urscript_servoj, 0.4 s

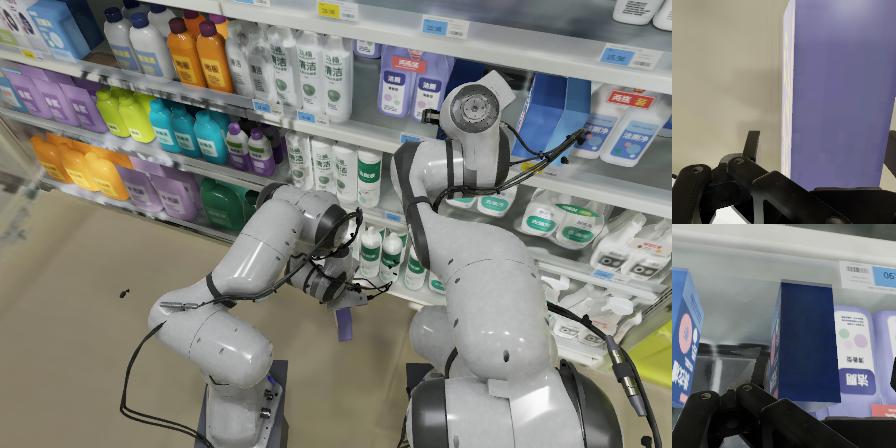R joints -11 -54 14 -155 3 149 9, 445 -240 914, 72 -15 -67, 18 98 -2, 89. L joints -27 76 0 -110 3 184 -44, 403 31 119, -2 0 -100, -20 98 0, 89. Camera -319 -20 1559, 60 4 -80, 3 -100 -3
servoj([-0.1965, -0.9405, 0.2471, -2.7042, 0.0491, 2.5961, 0.1655]) # right
rq_move(0) # right
servoj([-0.4790, 1.3195, -0.0073, -1.9127, 0.0566, 3.2166, -0.7615]) # left
rq_move(0) # left

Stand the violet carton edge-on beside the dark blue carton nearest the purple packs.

servoj([-0.1885, -0.9491, 0.2431, -2.7110, 0.0498, 2.5965, 0.1577]) # right
servoj([-0.5034, 1.3443, 0.0122, -1.8785, 0.0509, 3.2317, -0.7640]) # left
rq_move(2) # left
